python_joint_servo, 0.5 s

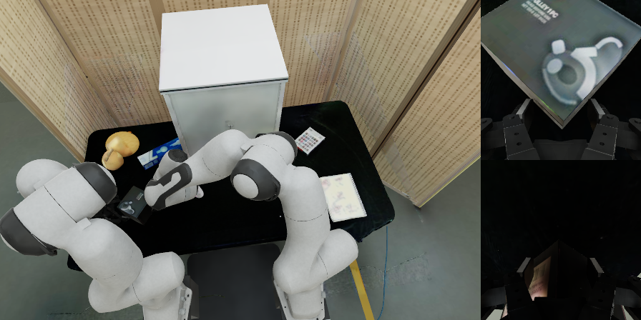R joints 20 34 36 -121 23 167 61, 355 299 92, -10 49 -86, -98 -17 1, 56. L joints 13 9 29 -146 -42 123 109, 327 415 92, 9 -59 -81, -98 -19 2, 56. Camera -158 -39 1191, 52 -4 -85, -11 -99 -2
right.servo_j([0.347, 0.586, 0.621, -2.112, 0.398, 2.917, 1.066])
right.gripper.move(0.056)
left.servo_j([0.219, 0.152, 0.510, -2.540, -0.729, 2.140, 1.895])
left.gripper.move(0.056)

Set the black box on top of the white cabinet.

right.servo_j([0.112, 0.265, 0.855, -2.294, 0.589, 2.780, 0.992])
left.servo_j([0.202, -0.265, 0.471, -2.705, -0.525, 2.030, 1.612])
